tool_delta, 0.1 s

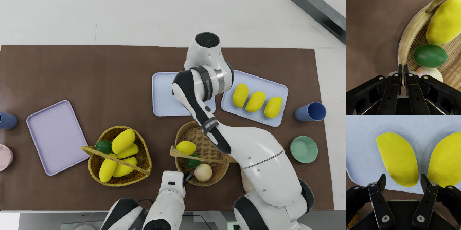R 73 797 214, -10 97 -21, 99 12 9, 68. L 55 776 -131, 24 94 22, 70 -33 63, 6. Camera 851, 2 99 16, 100 -2 0

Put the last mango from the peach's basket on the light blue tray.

R476499457506498522506 L500500500500500500494
